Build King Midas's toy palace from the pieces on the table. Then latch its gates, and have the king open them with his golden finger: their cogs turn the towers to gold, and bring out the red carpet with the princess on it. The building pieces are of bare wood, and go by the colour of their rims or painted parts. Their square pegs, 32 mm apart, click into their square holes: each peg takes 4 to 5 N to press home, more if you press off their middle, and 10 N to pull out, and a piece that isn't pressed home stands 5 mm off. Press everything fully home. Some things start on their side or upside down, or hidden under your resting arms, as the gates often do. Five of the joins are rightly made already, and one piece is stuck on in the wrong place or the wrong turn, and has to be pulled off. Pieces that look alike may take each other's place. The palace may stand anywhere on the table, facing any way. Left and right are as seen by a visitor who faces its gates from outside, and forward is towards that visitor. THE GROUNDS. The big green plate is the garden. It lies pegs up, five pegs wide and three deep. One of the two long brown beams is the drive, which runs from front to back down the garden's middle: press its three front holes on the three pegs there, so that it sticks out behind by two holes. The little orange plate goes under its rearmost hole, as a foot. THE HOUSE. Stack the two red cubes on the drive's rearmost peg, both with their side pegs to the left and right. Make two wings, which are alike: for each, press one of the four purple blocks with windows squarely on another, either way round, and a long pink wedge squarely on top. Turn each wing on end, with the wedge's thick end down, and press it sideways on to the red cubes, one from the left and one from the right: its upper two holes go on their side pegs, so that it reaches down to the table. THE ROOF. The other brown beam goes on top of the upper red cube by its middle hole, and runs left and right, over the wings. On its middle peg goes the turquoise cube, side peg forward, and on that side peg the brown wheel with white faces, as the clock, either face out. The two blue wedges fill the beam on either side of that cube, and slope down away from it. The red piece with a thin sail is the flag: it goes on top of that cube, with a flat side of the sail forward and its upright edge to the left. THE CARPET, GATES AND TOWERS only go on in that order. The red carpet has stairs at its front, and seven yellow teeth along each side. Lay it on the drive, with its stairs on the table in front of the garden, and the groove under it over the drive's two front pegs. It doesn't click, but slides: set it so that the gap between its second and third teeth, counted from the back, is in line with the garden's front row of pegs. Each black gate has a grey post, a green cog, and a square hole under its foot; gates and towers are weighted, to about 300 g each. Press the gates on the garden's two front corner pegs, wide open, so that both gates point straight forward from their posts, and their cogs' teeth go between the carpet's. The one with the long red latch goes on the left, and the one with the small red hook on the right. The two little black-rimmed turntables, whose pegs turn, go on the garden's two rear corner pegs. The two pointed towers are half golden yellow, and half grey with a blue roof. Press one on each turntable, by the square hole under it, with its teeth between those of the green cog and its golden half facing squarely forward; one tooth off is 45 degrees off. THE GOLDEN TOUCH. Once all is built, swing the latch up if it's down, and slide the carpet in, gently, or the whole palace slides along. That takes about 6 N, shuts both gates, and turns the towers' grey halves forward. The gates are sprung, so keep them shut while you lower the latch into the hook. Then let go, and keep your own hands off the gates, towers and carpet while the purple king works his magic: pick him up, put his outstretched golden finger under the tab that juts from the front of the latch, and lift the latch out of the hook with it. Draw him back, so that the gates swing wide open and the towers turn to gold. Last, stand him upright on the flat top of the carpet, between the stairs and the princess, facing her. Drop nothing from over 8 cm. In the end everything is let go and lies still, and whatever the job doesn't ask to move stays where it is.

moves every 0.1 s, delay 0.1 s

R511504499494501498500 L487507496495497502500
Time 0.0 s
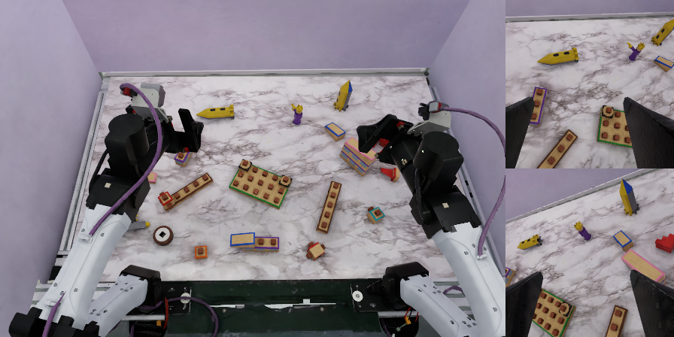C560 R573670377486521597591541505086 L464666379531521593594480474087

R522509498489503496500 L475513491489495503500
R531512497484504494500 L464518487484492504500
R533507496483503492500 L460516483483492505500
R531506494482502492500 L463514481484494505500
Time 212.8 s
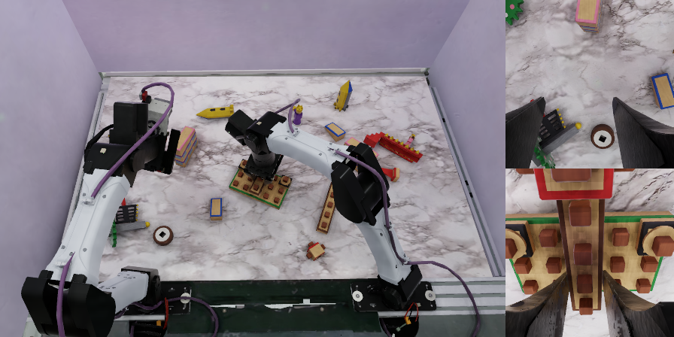C560 R509731376509597522591501458031 L446691370506575566597511478065

R501506499
R501503499
R501502499
R501502499
R501502499
R501502499
R501502499
R501502499
R501502499
R501502500
R501502500
R501502500
R500502500
R500502500
R500502500
R500502500
R500504500
R500506500
R504514496498500498490
R508523492496500495490
R512531488494500493490
R516539484491500491490
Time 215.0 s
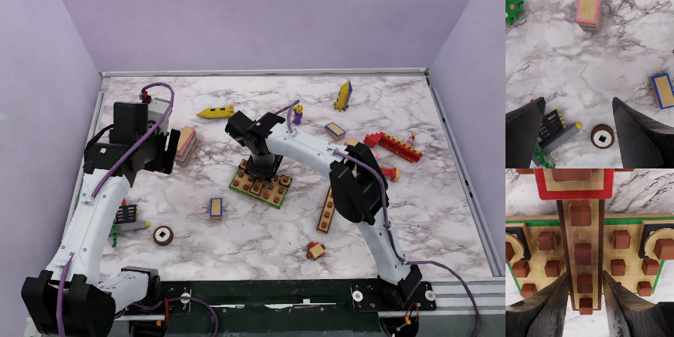C560 R509733376510597521591500458031 L446691370506575566597511478065

R519545481490500489490
R521549479488500488490
R520546479489500488490
R521546480489500489490
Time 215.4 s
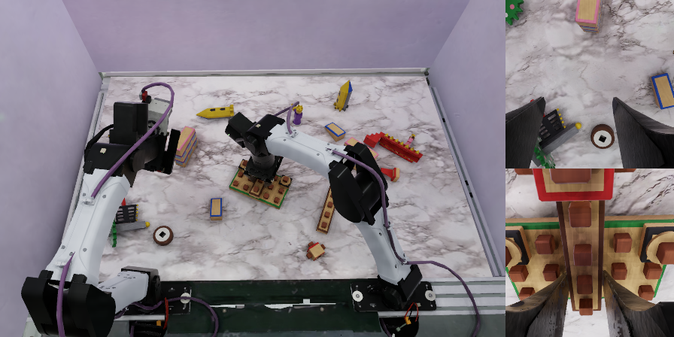C560 R509734376510597521591500458031 L446691370506575566597511478065

R521546480489500489490
R521546480489500488490
R515535485491500491490
R511524490494500494490
R507513495497500496490
R502503500500500499490
R501497500
R500492502501500500490
R500492501
R500492501
R500495501
R500498502
R500498502
R500498502
R500498502
R500498502
R500498502
R500498501
R500498501
R500498501
R500498502
R500498502
R500498501
R500498501
R500498501
R500498501
R500498501
R500498501
R500498502
R500498502
R500498501
R500498501
R500498501
R500498501
R500498502
R500498502
R500498502
R500489502
R499481502
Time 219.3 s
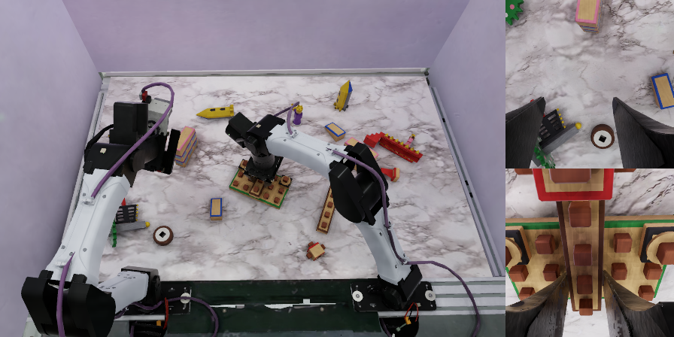C560 R509734376510597522591500458031 L446691370506575566597511478065

R500465502
R502452500500498500490
R510451497500491499490
R517455492498484498490
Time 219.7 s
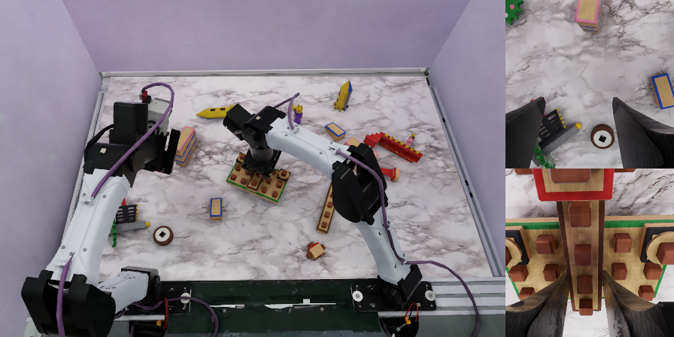C560 R507725378508597523591503460031 L446691370506575566597511478065

R524468487497479497490
R525467489499476499490
R523470492501475503490
R521475493501474504490
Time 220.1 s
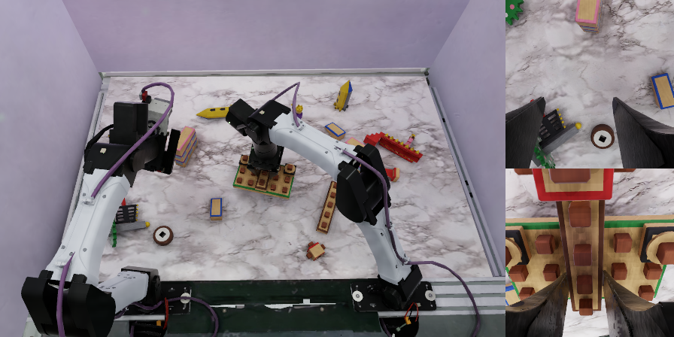C560 R513721375510597521597495477031 L446691370506575566597511478065

R514489496502478505490
R506501500503482506490
R502507501503487506490
R498505502503492507490
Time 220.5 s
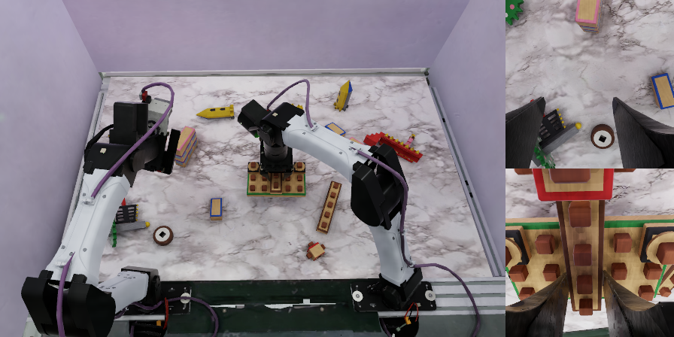C560 R520722372508598520600493497031 L446691370506575566597511478065

R495498504504495508490
R494494505504498509490
R494492504504499508490
R495489503504500508490
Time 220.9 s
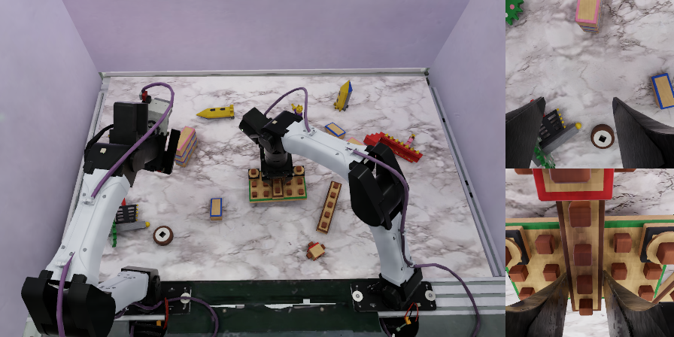C560 R520728372506598520600493503031 L446691370506575566597511478065

R496489503503500508490
R497490502503500507490
R497491501503500507490
R497490501503501507490
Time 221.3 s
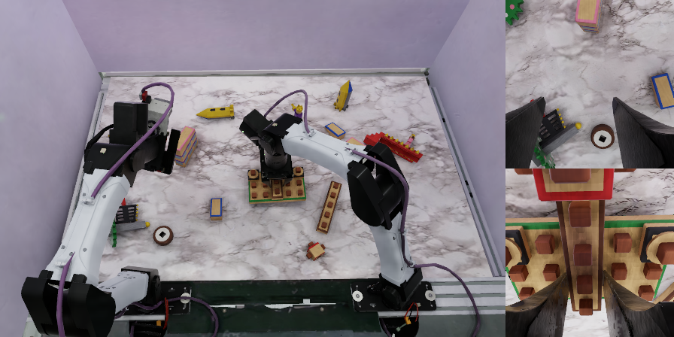C560 R520730373506598521600494504031 L446691370506575566597511478065

R497487501503501507490
R496484502503501507490
R496483502503501507490
R496483502503501507490
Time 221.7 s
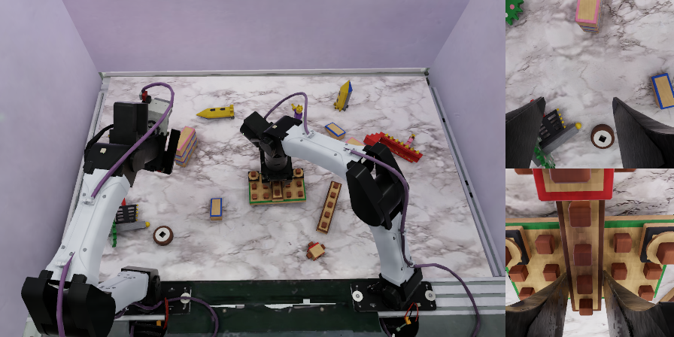C560 R520731372505598521600494504031 L446691370506575566597511478065

R496483502503501507490
R497483502503501507490
R497483501503501507490
R497483501503501506490
R497483501502501506490
R497482501502501506490
